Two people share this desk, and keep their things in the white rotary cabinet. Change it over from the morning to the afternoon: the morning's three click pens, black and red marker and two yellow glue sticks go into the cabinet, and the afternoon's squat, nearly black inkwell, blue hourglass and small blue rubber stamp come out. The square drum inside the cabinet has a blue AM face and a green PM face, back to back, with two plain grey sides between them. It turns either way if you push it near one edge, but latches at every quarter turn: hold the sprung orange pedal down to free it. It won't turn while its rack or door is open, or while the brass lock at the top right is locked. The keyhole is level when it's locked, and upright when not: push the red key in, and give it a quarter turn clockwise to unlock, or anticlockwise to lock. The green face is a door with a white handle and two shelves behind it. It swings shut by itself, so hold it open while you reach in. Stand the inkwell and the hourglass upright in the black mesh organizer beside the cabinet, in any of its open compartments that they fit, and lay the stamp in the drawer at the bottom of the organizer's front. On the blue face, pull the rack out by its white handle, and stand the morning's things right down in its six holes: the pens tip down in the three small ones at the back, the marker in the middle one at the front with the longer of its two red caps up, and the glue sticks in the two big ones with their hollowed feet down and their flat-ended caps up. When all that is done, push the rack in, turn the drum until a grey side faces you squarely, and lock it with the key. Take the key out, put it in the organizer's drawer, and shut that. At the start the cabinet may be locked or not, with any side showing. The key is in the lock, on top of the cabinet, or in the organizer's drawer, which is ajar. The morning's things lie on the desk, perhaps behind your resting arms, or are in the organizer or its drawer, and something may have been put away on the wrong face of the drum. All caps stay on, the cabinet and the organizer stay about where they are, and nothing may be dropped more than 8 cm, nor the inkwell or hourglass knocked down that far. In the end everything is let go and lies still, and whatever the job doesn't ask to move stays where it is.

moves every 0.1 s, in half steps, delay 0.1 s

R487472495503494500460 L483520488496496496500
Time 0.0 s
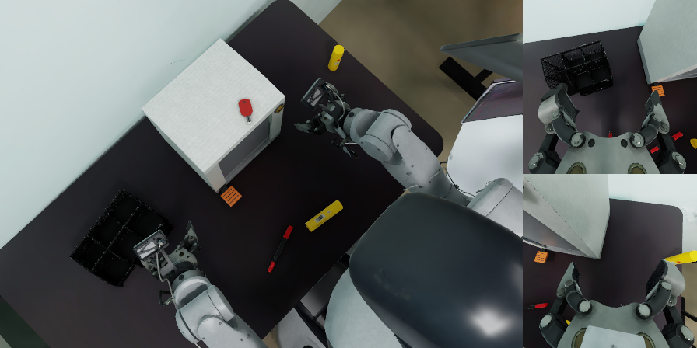C578 R525786354436560548560499580121e619779276 L437781269452559565580500560121e517775177

R476444492504488499460 L465540475492490491500
R468424492508486500467 L454550466489486488500
R479450498507492502486 L471528481493492493500
R479452495507490502500 L471528481492492494500
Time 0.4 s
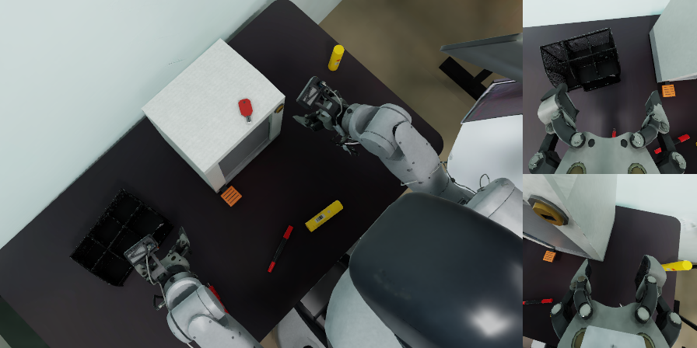C578 R521777353433559546554496584079e616779282 L431788265452565559576498565121e515775178

R476444492507488499500 L464538474490490493500
R469424493510486499500 L456548468490488490500
R477450497506490500500e492488552 L469528479494492494500
R479450498507490502500e496484556 L471528481493492493500
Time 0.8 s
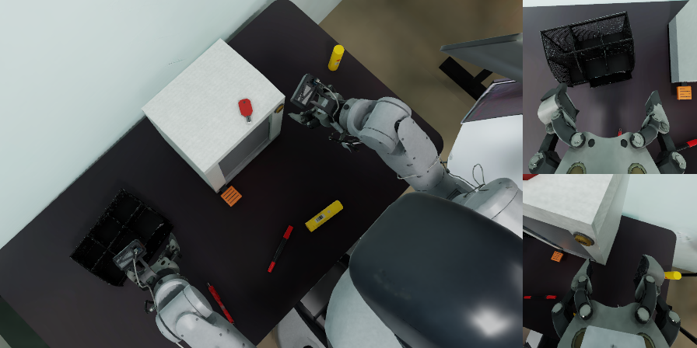C578 R517769351431559543548493587076e611778288 L425795260452571552572498569121e512775179

R477442497509488497500 L464540474490490490500
R472428494509486497500 L454548466489486488500
R480452497506492500500 L472528479494492494500
R470460495507492502500e497474558 L471528481493492496500
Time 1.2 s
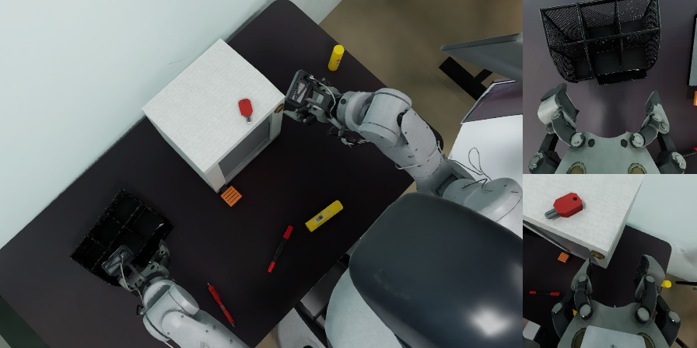C578 R512756350428557539540489591076e607775300 L419803255454577544567498574121e508774181

R458458488507488499500e491464572 L461540473490490493500
R456450492510486496500 L457544469490488490500e462492503
R473466495506492497500 L472526479493492493500e470492498
R475474494504494502500e497472544 L479520484493494496500
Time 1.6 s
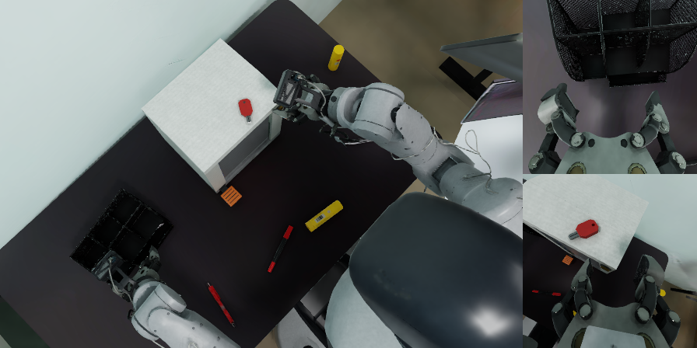C578 R505749348425556536533485593076e604769310 L412810250455581537562499579121e503773182

R471480489503494500500e503468547 L481520488494496494500
R475482496506494497500 L481522485494496494500
R480486497504496499500 L485514490
R483490497503496500500e505474531 L486512491497496497500
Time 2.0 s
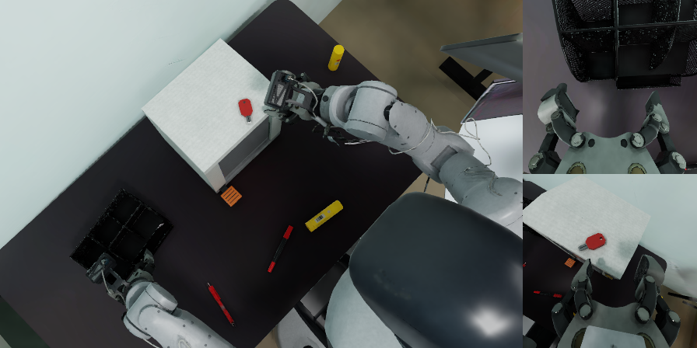C578 R500745346424555534530484594076e602765316 L409814248457584533560499580121e499772183

R485490495e512468539 L486510491
R490490504504498499500 L486508491497496500500
R490490501 L489510491496496498500
R489492497501496499500e504474527 L490510493
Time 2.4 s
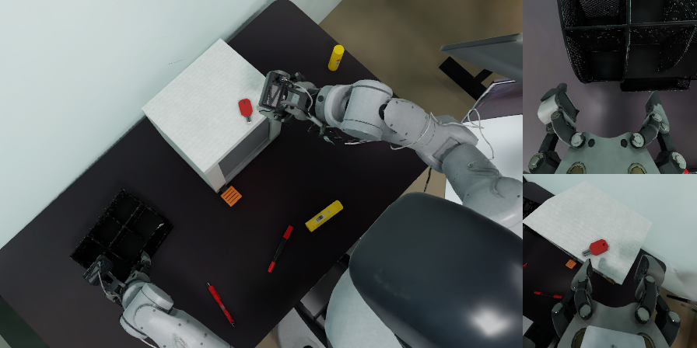C578 R497743345423555533527482595076e603760322 L406817246457585530558500582121e498772184

R487492495e508468531 L490508493497498497500
R493492504 L492508494
R497496503 L493502498e490496493
Re505492509 Le493496490
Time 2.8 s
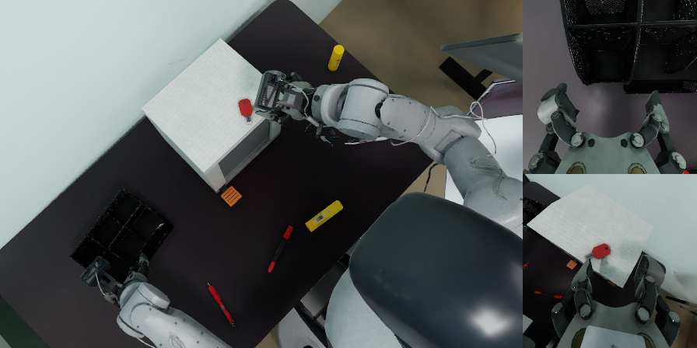C578 R495742344423555531526482595076e603757325 L405818245458587528556500583121e496771184

Re507492507
hold
hold
hold
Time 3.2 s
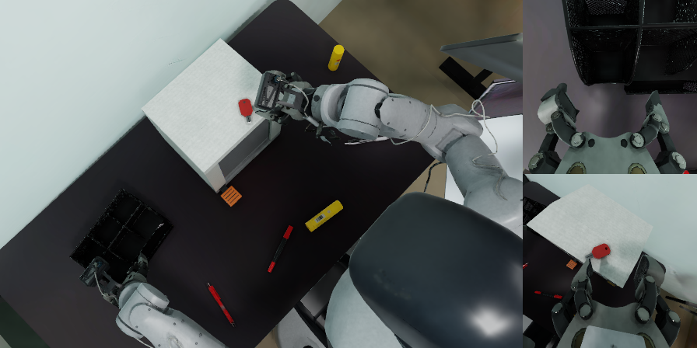C578 R495742344423555532526482595076e604756326 L405818245458587528556501583121e495771183

R496520501503500500500 L497520503
R493538501 L494538506
R497546497 L497538503
R499534499e522492506 L501526504
R487518498e507484516 L506516500
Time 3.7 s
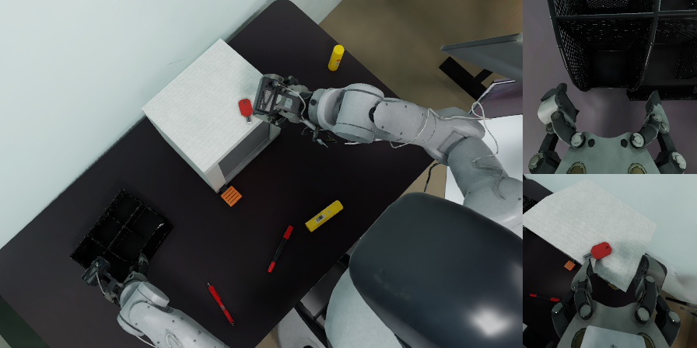C578 R493747344422554532526481595076e606757325 L404824245458586528556501583121e495771184

R479506504 L509512497
R469498502 L511510495
R466498499 L511508495
R465498500 L527506485
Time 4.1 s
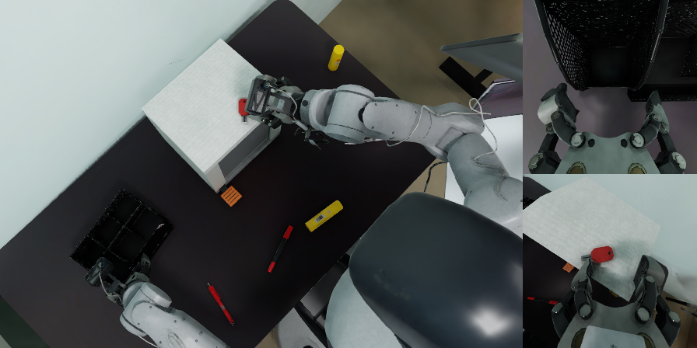C578 R489749345423555533526480595076e604755327 L405826245458586528556501583121e497771183

R466498505e476484512 L542504474
R467498506e478482512 L548506469
R471498511 L546506467
R470498512 L548506466
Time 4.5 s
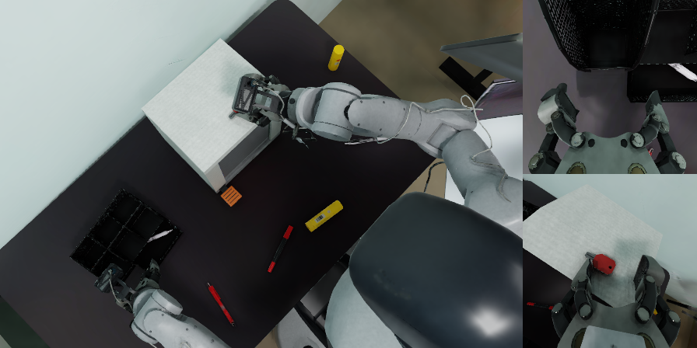C578 R483749346423555532526481595076e599753328 L412826241458586528557501582121e503773178

R469498510 L548504466
R471498513 L536504474
R471498516 L523504484
R473498518 L510494493
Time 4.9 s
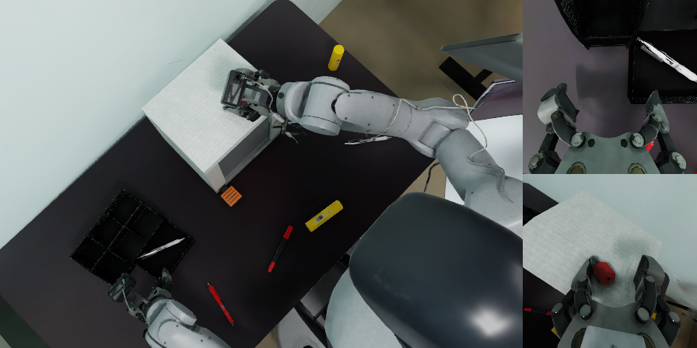C578 R477749349423555532526481595076e595751329 L419827235458586528557501582121e510773173

R474500519 L504486499
R477500519e484484507 L500470500
R478498521e486484508 L499456501
R490484510 L496448501
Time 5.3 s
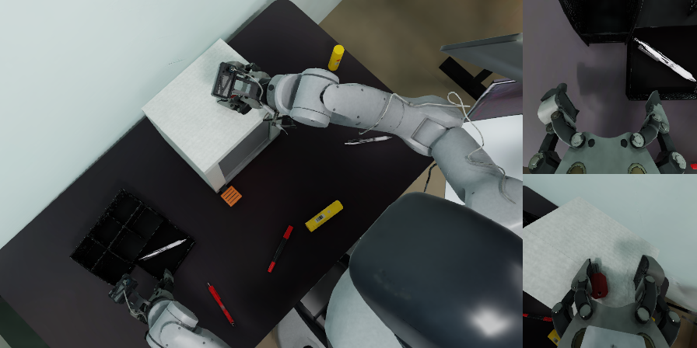C578 R473749353423555532526481595076e591750329 L421825235459587528557501582121e511773172

R502472496 L493448501
R513472473499496501500 L494468500
R519480468 L496486498
R522490471 Le493496487
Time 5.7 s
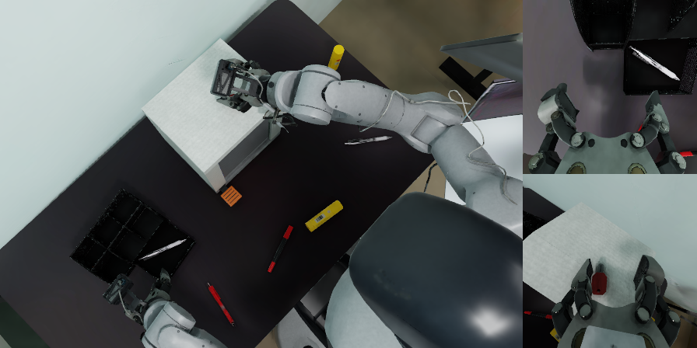C578 R473744352422555531525481595076e591748330 L420816235459587528557501582121e509773172

R512500483 Le491494484
R510498488500498500500
R515498486e515492507
R513498485499498499500e517490509
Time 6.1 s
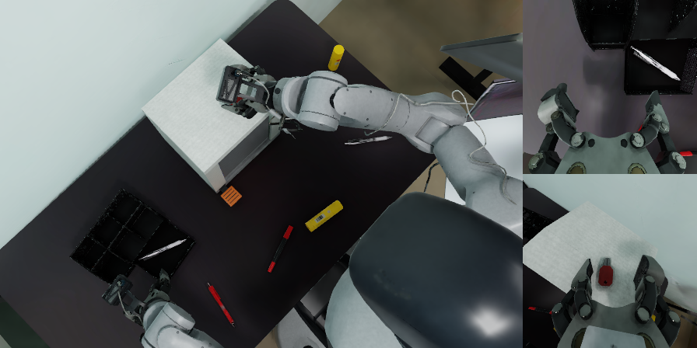C578 R476744349422555531524481595076e592748330 L420816235458587528556501583121e508772170

R510498488
R509496489
R509498486 Le492496488
R509500486499498501500 Le491494484
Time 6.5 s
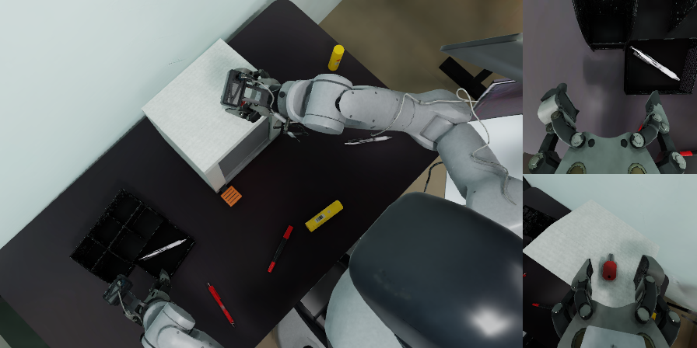C578 R478743346422555530523482595076e595747332 L420816235458587528556500583121e508772170

R509502489e514490509
R506500497e511488509
hold
hold
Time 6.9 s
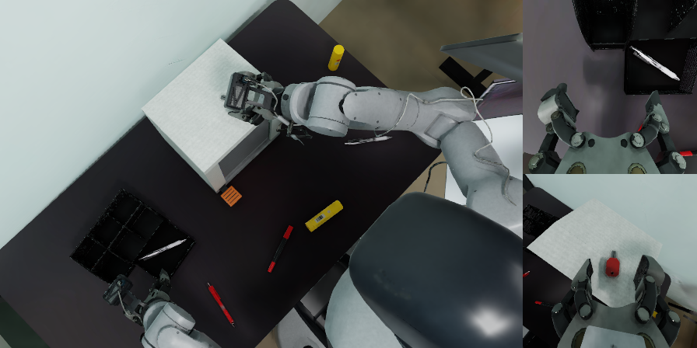C578 R479743344422555529523483596076e597746333 L420816235458587528556501583121e507772168

hold
hold
R499510501501504499464
R497518506501506499464
R496518501499506499476
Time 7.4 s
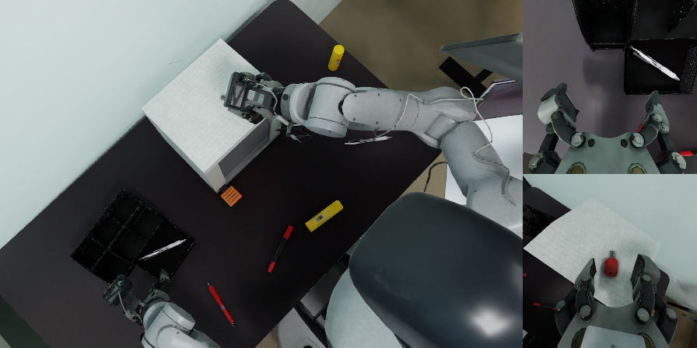C578 R479744345422555531525482595056e597746333 L420816235458587528556501583121e507772168

R497518500497504500494
R499518499
R499518499e506496503
R500518500e507494504
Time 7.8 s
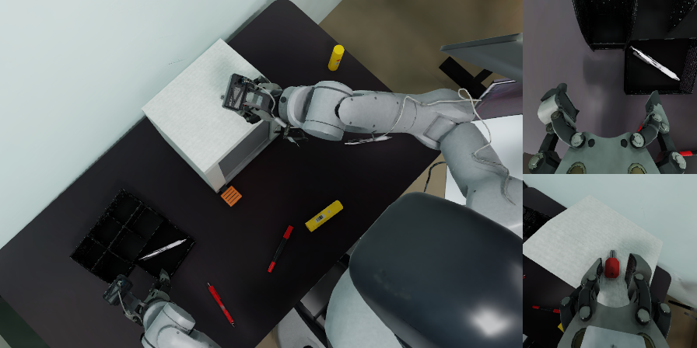C578 R479746345423555532526483595041e597747332 L420816235458587528556501583121e507772168

R501516504
R501512504
R501510501
R500506500
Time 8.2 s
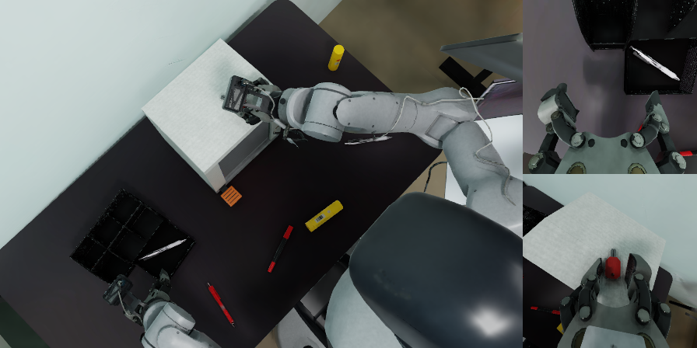C578 R479748345423555532526482595041e598747333 L420816235458587528556501583121e507772168

R500504500
R500504500
hold
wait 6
R500500500500500500460 L500500500500498500460
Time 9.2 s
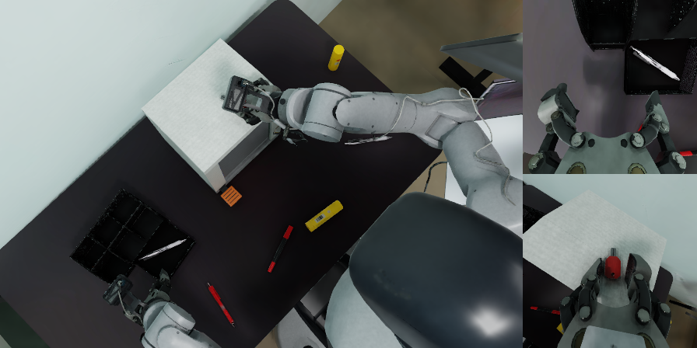C578 R479749345423555532527482595041e598747333 L420816235458587528556501583121e507772168

R500500500500500500460 L500500500500498500460
R501502499499500499472 L501500501500500500460
R501502499499500499473 L501500501500500500460
R501502499500500500473 L501500501500500500460
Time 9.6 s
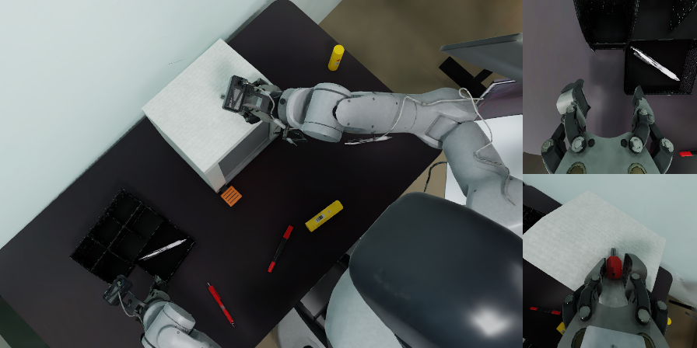C578 R479749346423555532527482595028e598747333 L420816235458587528556501583078e507772168

L500500500500500500460
L500502500500500500460
L500502500500500500466
L500502500500500500481
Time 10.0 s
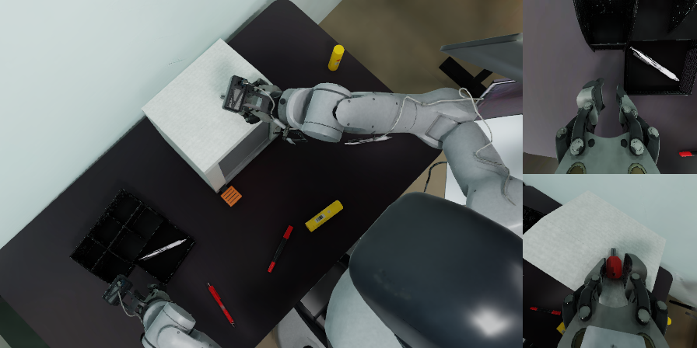C578 R479749345423555532527482595028e598747332 L420816235458586528556501583011e507772168

hold
hold
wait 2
R501488499 L521490522509504497500
R503476497 L537478542517508498500
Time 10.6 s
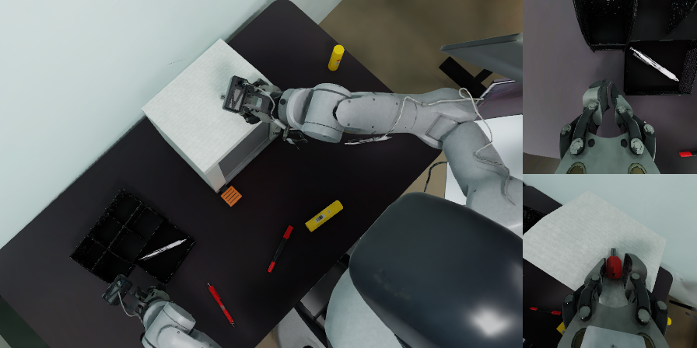C578 R479749345423555532527482595028e598747333 L420815236458586529556500583000e507772168

R503464497 L545468551521508499500
R499466501 L529480530513504499500
R520476486500508511490 L530480532514506498500
R543488470495514515490 L540474545518508496500e514500492
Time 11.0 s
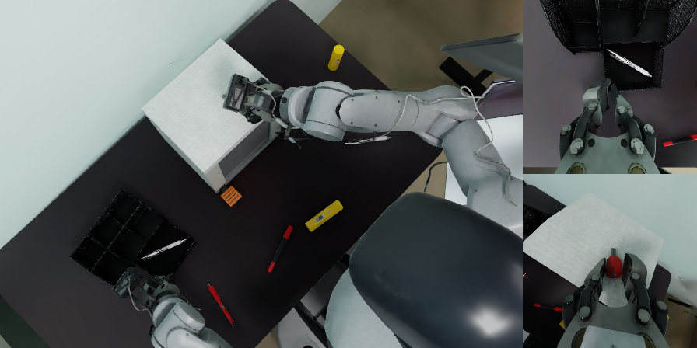C578 R480745344423555533528483594028e598746333 L428811244461583541560490579000e511773168

R556498461495512515490 L545470551520508498500e517500492
R537498478498508510490 L529482530513506499500
R539498477498508513490 L530482532513506499500
R550496472497514517490e551510490 L538476543517508498500
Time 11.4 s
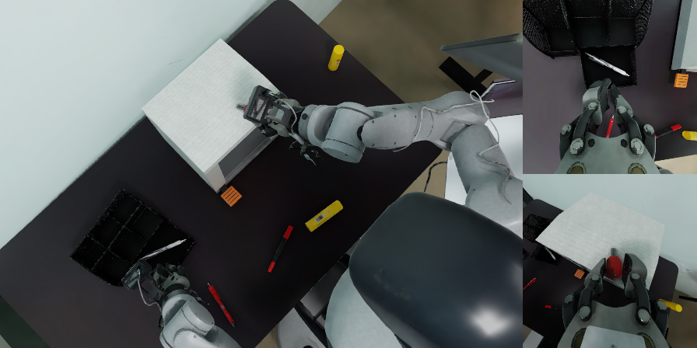C578 R489746338422550537537489592028e606749331 L435806252465578552564480574000e515773168

R561502459497514517490e558516483 L548470554521510496500
R540500473500508511490 L532480533514506498500
R521500472498508507490 L532480533516506499500
R512494475498514507490 L540474545518508499500
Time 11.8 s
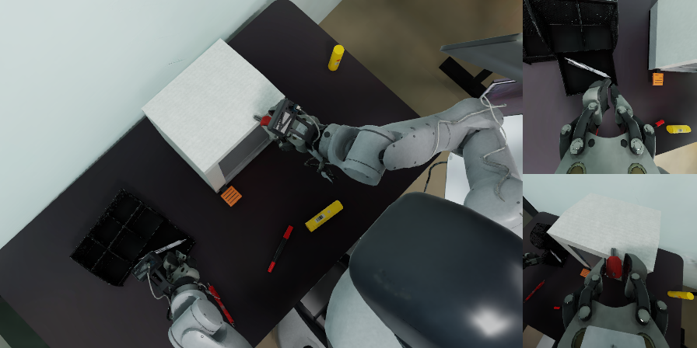C578 R498747332421544543546495589028e614753328 L442802260469571562567470568000e518773169

R508496459498512507490e472532477 L550470552521510496500
R502490470498508507490e477536472 L533480535514506498500
R484498477497508500490 L530480532513506499500
R471496489503512494490 L538474543517508498500
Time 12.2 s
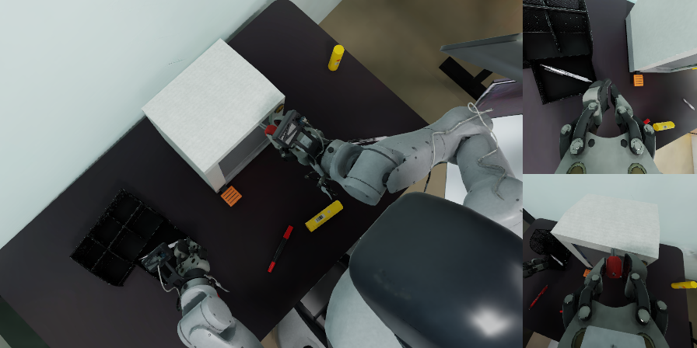C578 R500748327424543549554497584028e610757325 L449797268473564572570462560000e522774170

R459494486503512492490e421514484 L548468554521510496500
R469492491503504500490e450528470 L532480533514506498500
R485492495e479522475 L514494512
R496496498
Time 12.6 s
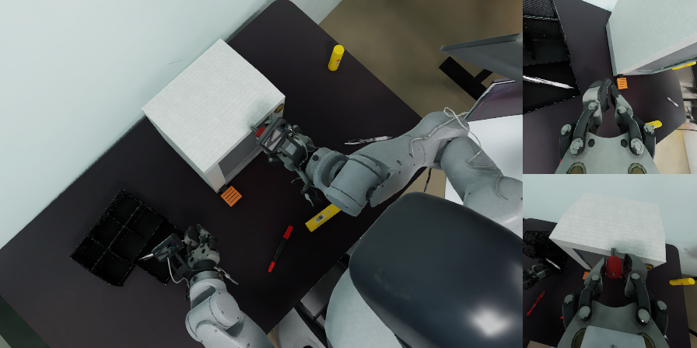C578 R496748325429544554558493581028e600759323 L456793276477556580572455552000e525774172

R498494504
R498492504
R498492504
R497492503
R497492503
R497492503
R498492504
R498492504
R500494503
R499494501
R499494501
R522504515501502504490 L518488522507504499500
R546516525498502507490 L537476542517508498500
R561526533498504507490e596530462 L547470552520510498500
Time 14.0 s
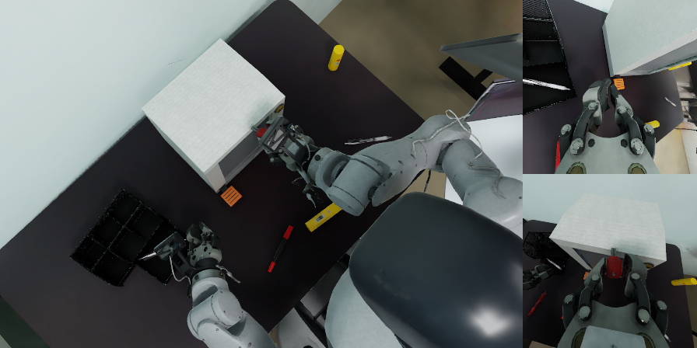C578 R497749326428543554558496581028e603761321 L459791279479553582573452549000e526774172

R543516525e561536451 L529484530511506497500
R540524519499508499490 L525488526510506499500
R542520521500510500490 L523488528513504499500
R540518522503508500490e546518462 L526488528511504497500
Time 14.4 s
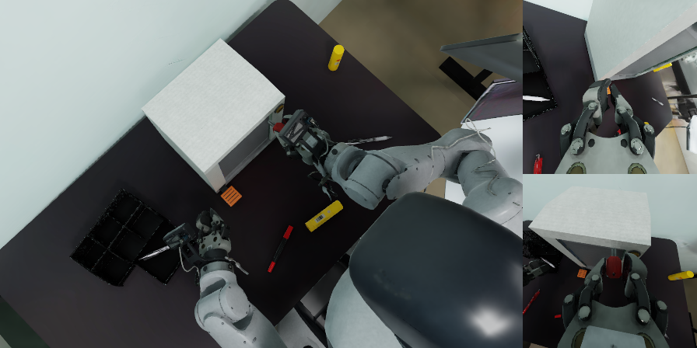C578 R507753330429542556561497579028e615765315 L465786286484543589575447540000e529774174

R531518518507512493490e514526457 L522492523509504497500
R521518510506516489490 L519492520507504499500
R508514503505512490490 L517494517506504497500
R506506506504510493490e476526460 L514494515504504499500
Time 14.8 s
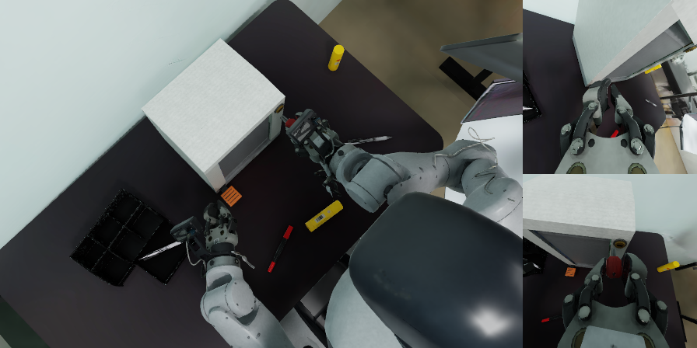C578 R513758334437544564567490573028e618769309 L470784291487538592575444534000e530774176

R503504509504508493490e473532448 L505498509
R503510506500510492490
R503508509500510492490
R494500508499504496490e470522454
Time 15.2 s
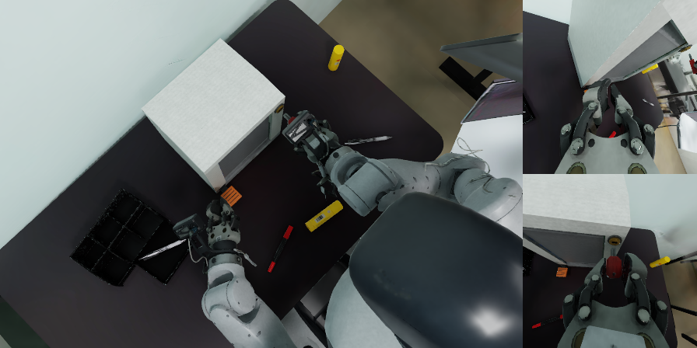C578 R514759335444546569571484569028e614773303 L471783292488536592576443532000e530774176

R491498508494502497490
R494496508
R497496506
R498498504e492508477
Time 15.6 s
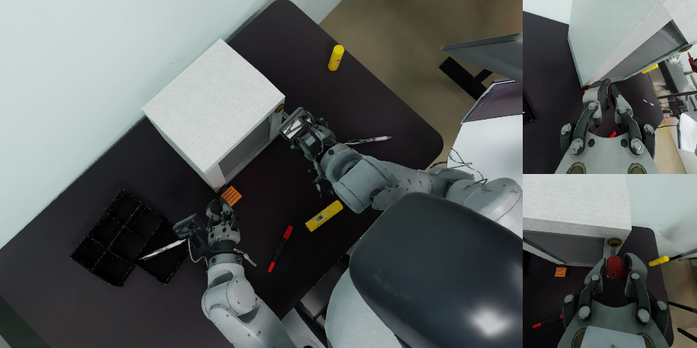C578 R513759336446549569571482568028e608776295 L471783293488536592576443532000e530774176

R500498503e494506479
hold
R500496503
R500494503
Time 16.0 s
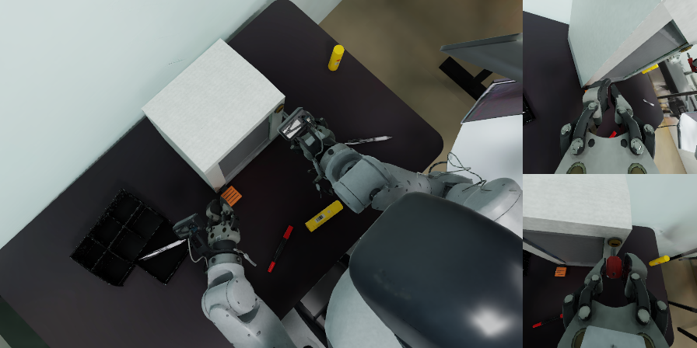C578 R513760336447549569571482568028e607777292 L471783293488536592576443532000e530774177

R500494503
R498496504
R498496504
R500494503
R500494503
R500494503
R500494503
R498494507
R494494511501504501490
R493496513e476510460
R491496511e473512448
R491502508
R488500514
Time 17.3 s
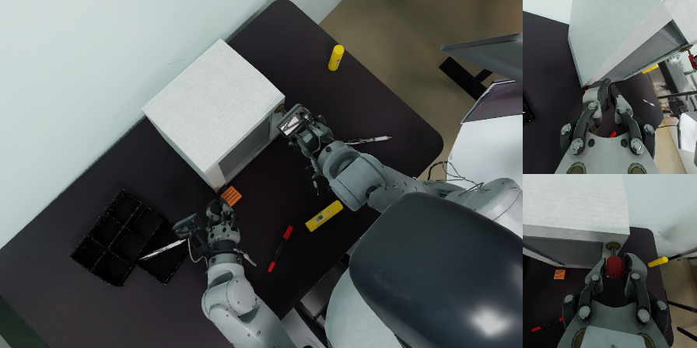C578 R512759338447548570572482567028e605778287 L471783293488536592576443532000e530774177

R488498514e478504468
R491494514e473506457
R490494512
R491494511
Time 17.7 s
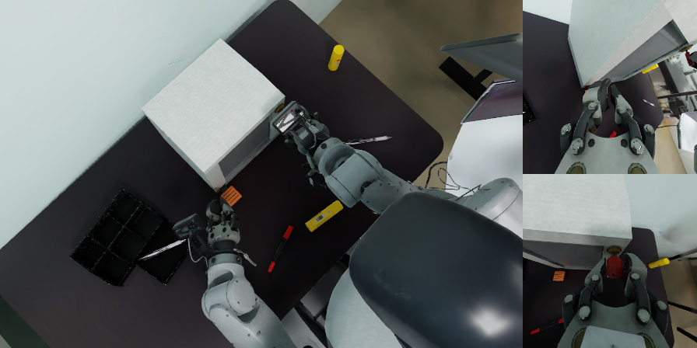C578 R510760340448549570572482567028e601779282 L471783293488536592576443532000e530774177

R496494507e485500481
R498494504e489502480
R500494503
R500494503
